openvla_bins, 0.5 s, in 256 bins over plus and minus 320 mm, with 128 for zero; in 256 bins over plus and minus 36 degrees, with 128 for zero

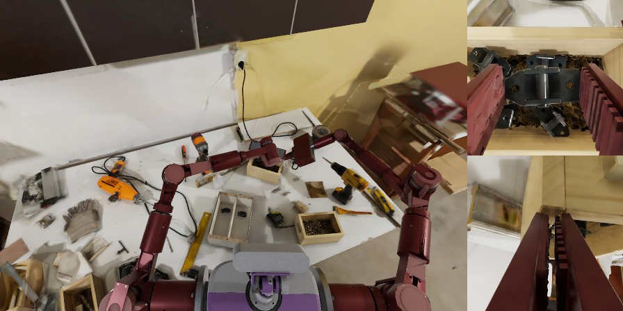R 262 14 1204, -74 37 56, -11 76 -64, 3. L 175 7 1165, 17 20 96, 94 27 -22, 39. Camera 1037, 0 -64 -77

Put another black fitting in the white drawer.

128 128 128 128 128 128 7 111 145 114 110 124 125 0
